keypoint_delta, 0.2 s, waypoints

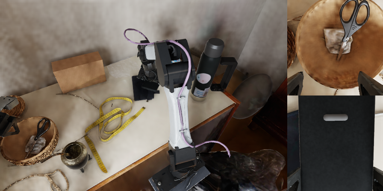R 53 649 699, 17 93 32, 92 -3 -40, 81. L -472 549 339, 7 97 22, 97 -1 -23, 66. Camera 712, 0 74 67, 100 -1 0

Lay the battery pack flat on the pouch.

R462492479518491496449496550 L500500500496500502504499499
